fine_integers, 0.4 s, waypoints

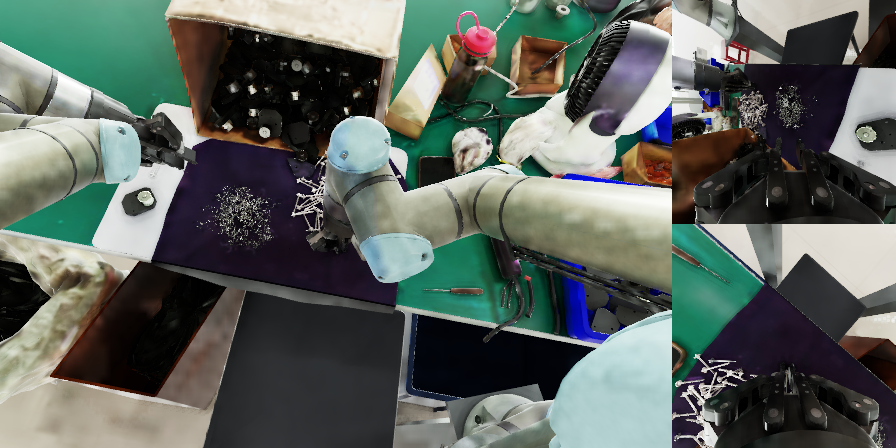R 374 -103 21, 0 0 -100, -33 95 0, 8. L 537 152 113, -5 -67 -74, 6 74 -67, 26. Camera 81 19 747, 42 -15 -90, -18 -98 8
37445,-10268,2075,5191,-30943,-4,818,53700,15153,11315,-1106,-29067,11117,2596

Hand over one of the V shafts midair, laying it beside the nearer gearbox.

38457,-7946,8284,3056,-31066,-3988,7,53700,15153,11316,-1108,-29063,11114,2572
